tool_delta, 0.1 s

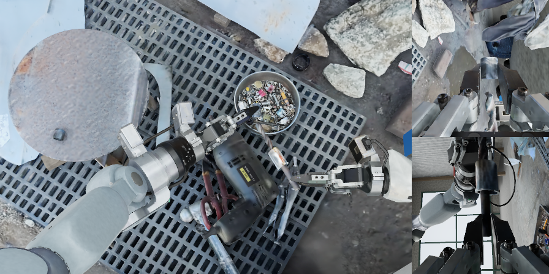R 160 1049 226, -100 -3 0, -3 100 -1, 10. L 84 1044 353, 79 24 56, 28 -96 2, 17. Camera 1373, 0 96 28, 100 0 0

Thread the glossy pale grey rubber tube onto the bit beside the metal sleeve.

R500500500500500500490 L490499496500500498483
